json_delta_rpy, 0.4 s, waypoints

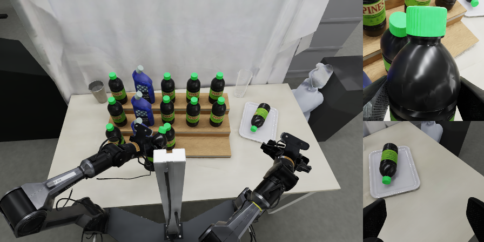R 148 -427 292, 62 -52 -58, -63 -78 2, 86. L 234 48 230, 49 -55 -67, -63 -76 16, 65. Camera -159 -22 976, 56 -4 -83, -6 -100 0

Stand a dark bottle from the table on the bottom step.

{"right": {"position": {"x": -28.6, "y": -53.4, "z": 7.2}, "rotation": {"roll": -0.7, "pitch": -3.2, "yaw": -17.0}, "grip": 0.88}, "left": {"position": {"x": 18.2, "y": -63.4, "z": 20.7}, "rotation": {"roll": -6.8, "pitch": -9.3, "yaw": -3.5}, "grip": 0.38}}
